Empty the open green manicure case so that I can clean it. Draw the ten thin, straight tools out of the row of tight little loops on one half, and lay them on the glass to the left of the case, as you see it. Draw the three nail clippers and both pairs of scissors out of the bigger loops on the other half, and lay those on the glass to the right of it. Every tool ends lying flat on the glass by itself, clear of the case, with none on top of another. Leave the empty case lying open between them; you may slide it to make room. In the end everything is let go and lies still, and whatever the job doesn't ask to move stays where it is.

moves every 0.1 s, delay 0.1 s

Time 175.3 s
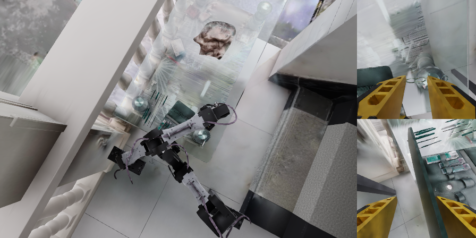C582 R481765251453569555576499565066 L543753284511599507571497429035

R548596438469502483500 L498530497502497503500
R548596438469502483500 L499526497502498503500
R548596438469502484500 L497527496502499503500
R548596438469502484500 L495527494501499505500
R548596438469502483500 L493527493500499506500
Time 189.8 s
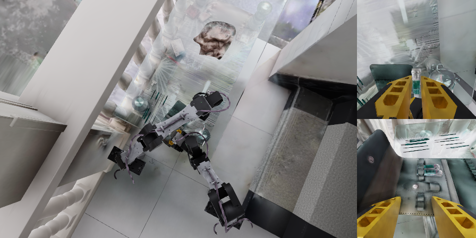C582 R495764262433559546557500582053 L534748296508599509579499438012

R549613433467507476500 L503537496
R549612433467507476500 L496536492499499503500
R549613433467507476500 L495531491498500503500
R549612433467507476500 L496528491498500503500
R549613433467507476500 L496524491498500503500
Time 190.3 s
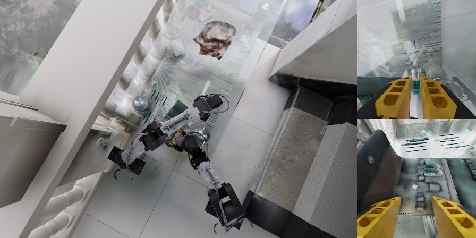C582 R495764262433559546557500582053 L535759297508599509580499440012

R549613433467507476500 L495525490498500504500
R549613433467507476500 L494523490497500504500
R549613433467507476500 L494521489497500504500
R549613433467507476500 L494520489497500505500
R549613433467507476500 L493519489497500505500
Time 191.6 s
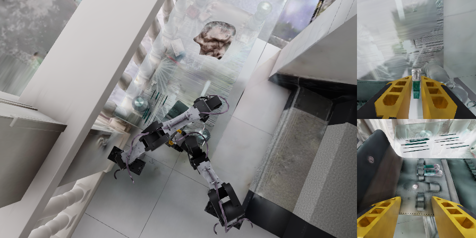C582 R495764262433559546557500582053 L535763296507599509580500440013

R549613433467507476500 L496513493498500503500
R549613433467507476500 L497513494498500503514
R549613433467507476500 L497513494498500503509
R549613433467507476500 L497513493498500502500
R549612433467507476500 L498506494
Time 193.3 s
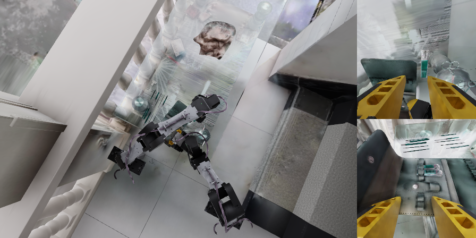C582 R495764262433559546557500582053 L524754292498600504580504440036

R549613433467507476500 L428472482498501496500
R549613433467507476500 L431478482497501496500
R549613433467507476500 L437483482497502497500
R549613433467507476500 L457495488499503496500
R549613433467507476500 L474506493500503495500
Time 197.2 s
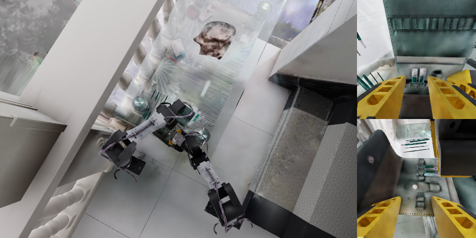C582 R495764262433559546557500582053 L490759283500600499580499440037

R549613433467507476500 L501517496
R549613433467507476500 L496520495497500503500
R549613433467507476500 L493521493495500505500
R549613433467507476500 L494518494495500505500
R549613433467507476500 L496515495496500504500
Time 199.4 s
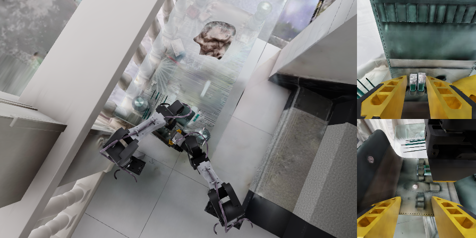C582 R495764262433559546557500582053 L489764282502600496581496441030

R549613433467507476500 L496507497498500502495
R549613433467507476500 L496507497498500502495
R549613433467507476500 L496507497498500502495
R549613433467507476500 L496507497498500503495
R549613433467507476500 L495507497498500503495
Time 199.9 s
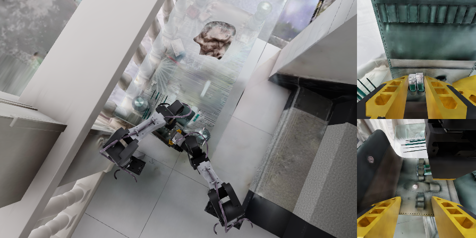C582 R495764262433559546557500582053 L489764282502600496581496441025

R549613433467507476500 L496507497498500503495
R549613433467507476500 L496507497498500503508
R549612433467507476500 L496507497499500503500
R549612433467507476500 L495507498499500503500
R549613433467507476500 L495507497498500503500
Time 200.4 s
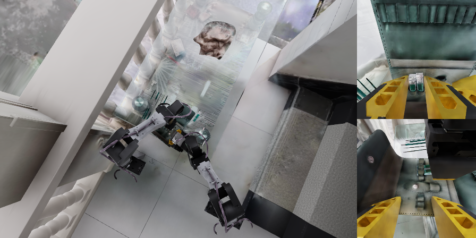C582 R495764262433559546557500582053 L489764282502600496581496441025

R549612433467507476500 L495507497498500503500
R549612433467507476500 L495507497499500503500
R549613433467507476500 L496507498499500503500
R549612433467507476500 L495507497498500503500
R549613433467507476500 L499503504501500501500
R549612433467507476500 L503498510504500500500
R549612433467507476500 L509492519507500498500
R549613433467507476500 L515486528511501497500
R549613433467507476500 L519483534512501496500
R549612433467507476500 L522481540513501495500
R549612433467507476500 L522481539514500495500
R549613433467507476500 L521481538514500494500
R549613433467507476500 L521481538515500494500
R549612433467507476500 L520482537515499494500
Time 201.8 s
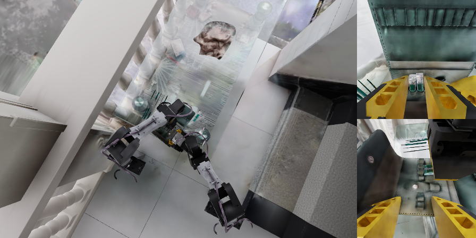C582 R495764262433559546557500582053 L490764282501600494580496440025

R549613433467507476500 L516482534513499495500
R549613433467507476500 L512484528511499496500
R549612433467507476500 L506489518507499499500
R549613433467507476500 L504492510504500500500
R549613433467507476500 L505492509504500499500
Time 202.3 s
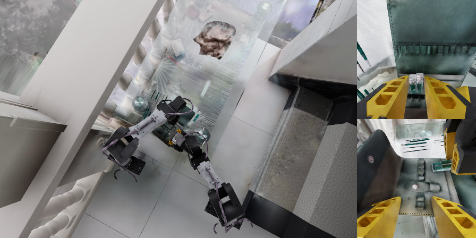C582 R495764262433559546557500582053 L494761290506600504580498440024

R549613433467507476500 L505493509504500499500
R549613433467507476500 L505492509504500499500
R549613433467507476500 L505492509503500499500
R549613433467507476500 L505492509503500499500
R549613433467507476500 L505493509503500499500
R549612433467507476500 L505493509503500499500
R549613433467507476500 L505493509503500499500
R549613433467507476500 L505493509503500499500
R549613433467507476500 L505493509503500499500
R549612433467507476500 L504494507
R549613433467507476500 L501497504
R549612433467507476500
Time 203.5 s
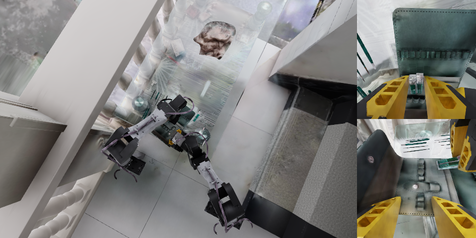C582 R495764262433559546557500582053 L495759292507600507580499440024

R549612433467507476500
R549612433467507476500
R546606437469506477500
R544599440470506478500
R537579450475505482500
R530559460481504486500
R522541470485503490500
R514519481491502494500
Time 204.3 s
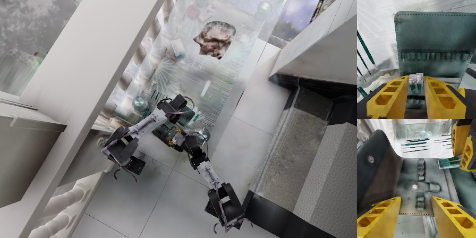C582 R495764262433559546557500582053 L495759293507599508580499440024

R509506488495501497500 L500491500
R504494496498501500500 L500481499
R509486493499501501500 L505469496
R515477490 L510460494501498499500
R528460480 L524466479501495499500
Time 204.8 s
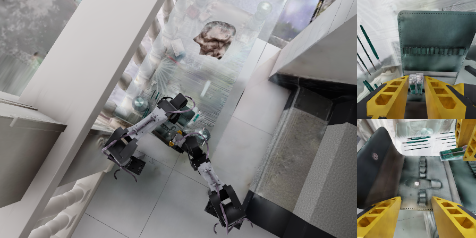C582 R495764261434561544556501583053 L494755292504600505580500440024

R539443476 L538475464500492498500
R553437473502505500500 L550487445498489499500
R560441471501507498500 L554493439496485501500
R566455467498509495500 L547503445495483502500
R569463467496511493500 L539510453495483502500
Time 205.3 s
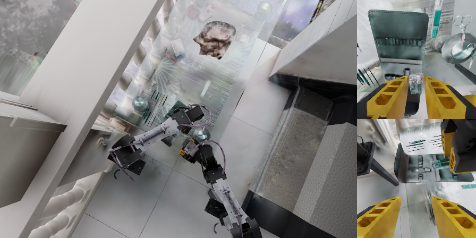C582 R511747249437564543560505580053 L509746278502600504582500443024

R570466467496512492500 L523523469496486501500
R569467467496512491500 L514534480497489500500
R570466469497512490500 L505537487497493500500
R569462472499512490500 L495539487496495503500
R566457478502511490500 L493535487496497504500
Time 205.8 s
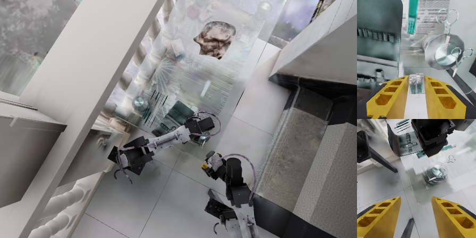C582 R543734230453579540575511566053 L520755268502600502589500455024

R563458479502510489500 L494531487497498503500
R548468485503506491500 L494527487497499503500
R535476490504503492500 L492526486496500504500
R519484494504501494500 L492519487497500503500
R511488497504500495500 L493514487497500503500
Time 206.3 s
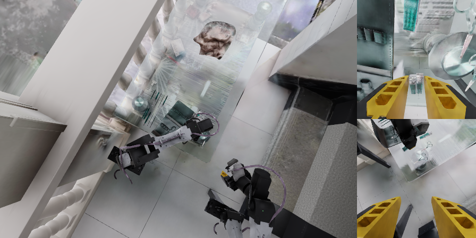C582 R562724222465584542583507555053 L519763268500600501590501456024

R507490499503500496500 L493511487497500503500
R506490499503501497500 L493511488497500503500
R506491499502501497500 L493511488497500503500
R506492498502501497500 L494511488497500503500
R506492499502501497500 L494511488497500503500
R506492499502501498500 L494510488497500503500
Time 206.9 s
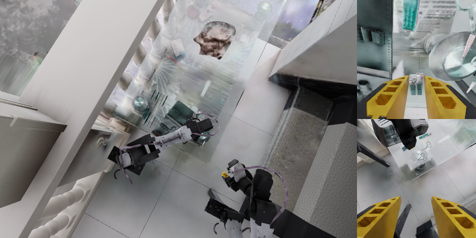C582 R563723222466584543582505557053 L519764268500600501590501456024

R506492499502502498500 L494510488497500502500
R506492499502502498500 L494510488497500502500
R506492498502502498500 L493510487497500503500
R506492499502502498500 L493510487497500503500
R506492499502502498500 L494510488497500502500
R506492499502502498500 L494510488497500502500
R506492499502502498500 L493510488497500503500
R506492499502502498500 L493510488497500503500
R505493499502501498500 L494510488497500502500
R503495499 L494510488497500502500
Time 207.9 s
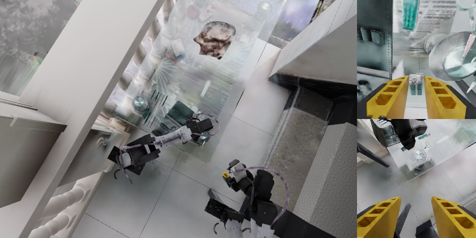C582 R564722222467584544583504556053 L519764268500600501590501456024

R502497499 L493510488497500503500
R501499499 L493510488497500503500
R501499499 L494510488497500502500
L494510488497500502500
L493510488497500503500
L493510488497500503500
L494510488497500502500
L494510488497500502500
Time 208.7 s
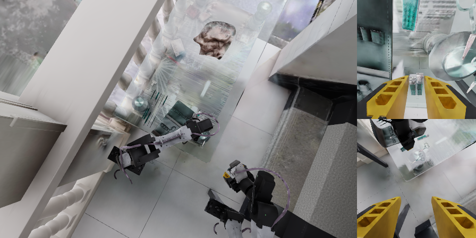C582 R565721222468583545583502556053 L519764267500600501590501456024

L493510488497500503500
L493510488497500503500
L496505497498499501520
L498500506500498500520
L498491505500498500509
L500481502
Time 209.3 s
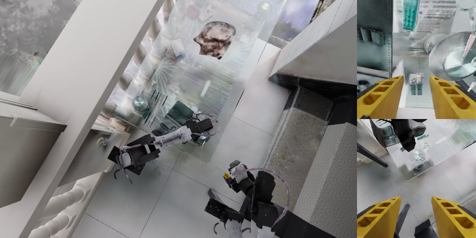C582 R565721222468583545583502556053 L519764268500600501590501457043

L501464500500501500500
L502450500500503499500
L506455500501516496528
L507465499501528494528
L504477495500549496513
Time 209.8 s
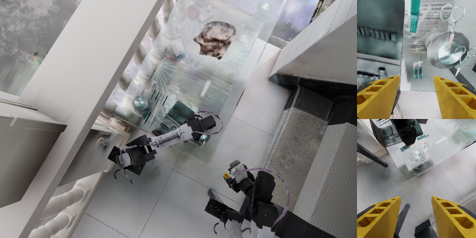C582 R565721222468583545583502556053 L519753268497600499589503454058

L503484492500565497500
L505487490499577497500
L505488489499583497500
L506488488499583497500
L507489486498581498500
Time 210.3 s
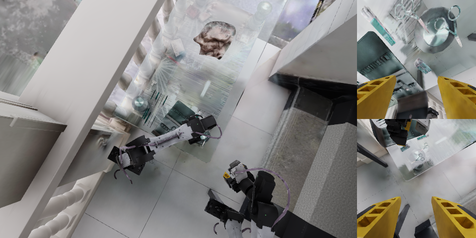C582 R565721222468583545583502556053 L521751268497600499526500404071

L506498487499564498500
L506509489499548497500
L502520490499529498500
L496528489498517501500
L494526488498509502500
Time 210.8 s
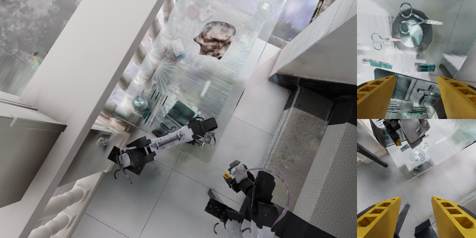C582 R565721222468583545583502556053 L524752266500600501464501407071

L495522489498506502500
L495517489498504503500
L495513489497503503500
L495511489498502502500
L496510489498502502500
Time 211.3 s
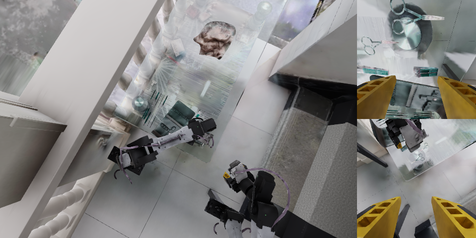C582 R565721222468583545583502556053 L524757266500600501458501409071

L495509489498502502500
L496508489498502502500
L496509489498502502500
L496508489498502502500
L496508489498502502500
L496508489498502502500
L496508489498502502500
L496508489498502502500
L497507491
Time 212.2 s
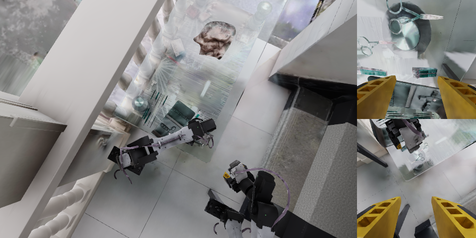C582 R565721222468583545583502556053 L523758265499600500458500409071

L498504495
L499502497
L500502498
L500502498
L500501498
L499502498
L500501498
L500501498
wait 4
L500503495
L500505491
L500509490
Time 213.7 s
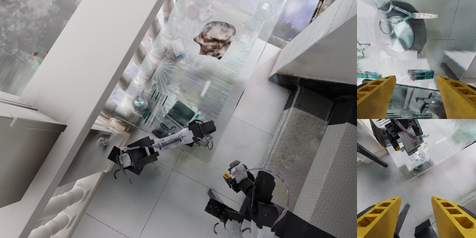C582 R565721222468583545583502556053 L523759263498600500456499410071

L500511492
L500513496
L498515498
L496516498498497502500
L493516497498497504500
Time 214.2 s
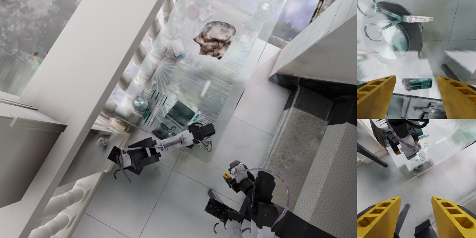C582 R565721222468583545583502556053 L523764261499600500455499411071

L495512497498498503500
L495511498498498503500
L495511498498498503500
L495511498498498503500
L495511498498498503500
L495511498498498503500
L495511498498498503500
L495511498498498503500
L494510501498498503500
L493509504499498503500
L494509503499498503495
L494509503499498503495
L494509502498498503495
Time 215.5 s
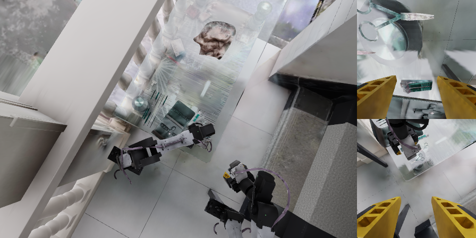C582 R565721222468583545583502556053 L523765261498600500455500411068

L494508501498498503495
L494509500498498503495
L494509500498499503495
L493509501498498503495
L493509501498498503495
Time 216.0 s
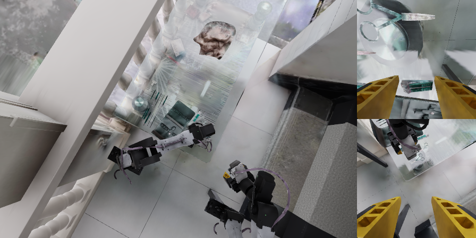C582 R565721222468583545583502556053 L523765261498600500455500411059

L493509500498498503495
L493509500498499503495
L493509501498499503495
L493509501498498503495
L493509500498499503495
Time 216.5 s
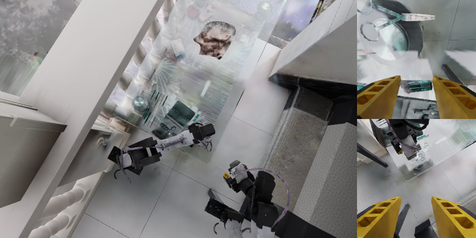C582 R565721222468583545583502556053 L523765261499600500455500411054

L493509500498499503508
L493509500498499503500
L493509500498499503500
L493509500498499503500
L493509500498499503500
L493509500498499503500
L493508500498499503500
L494508500498499503500
L494508500498499503500
L496502500498499502500
L499496501
L505489501499499501500
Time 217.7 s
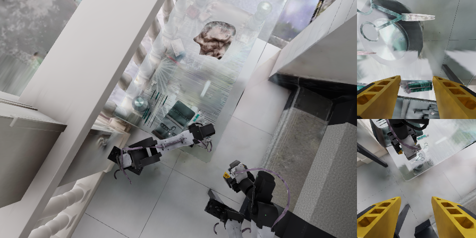C582 R565721222468583545583502556053 L523765261498600500455500411054

L512482501499499499500
L521485499500498497500
L527489498501498495500
L522499497501498497500
L514506496
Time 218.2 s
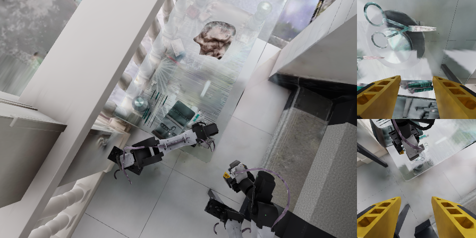C582 R565721222468583545583502556053 L526764261497600499455498411054

L509507499
L506510499500498499500
L505509499
L501509498
L501509498
